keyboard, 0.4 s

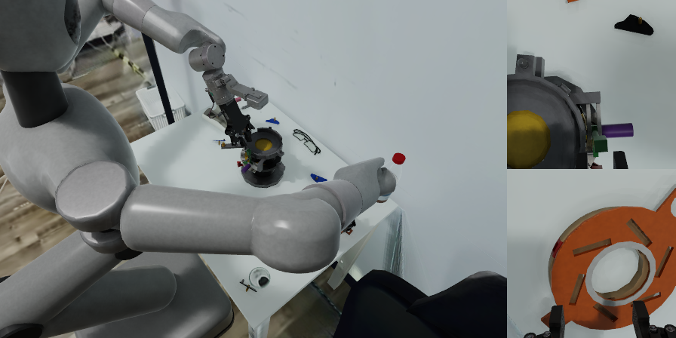R 254 811 466, -5 97 22, -31 -23 92, 50. L -23 669 648, 39 88 -27, -59 1 -81, 18. Camera 878, 0 78 63, 100 0 0

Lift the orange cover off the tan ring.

R> d3 s7 k6 e4 l2 L> x1
